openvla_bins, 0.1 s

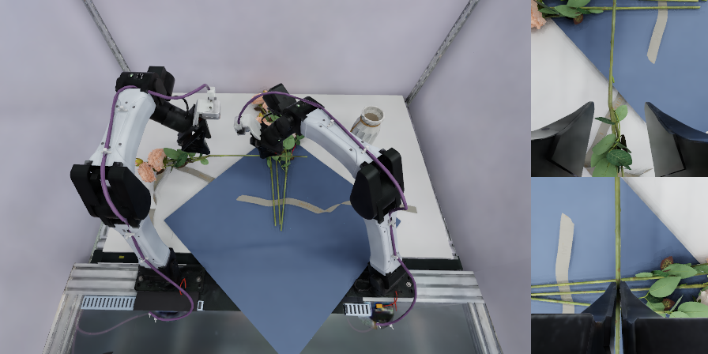R -11 -71 840, -62 36 70, 2 -88 47, 4. L -166 -98 764, 73 31 61, 5 87 -50, 51. Camera 842, -1 -49 -87

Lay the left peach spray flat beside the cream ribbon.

128 128 128 128 128 128 0 128 128 128 128 128 128 138
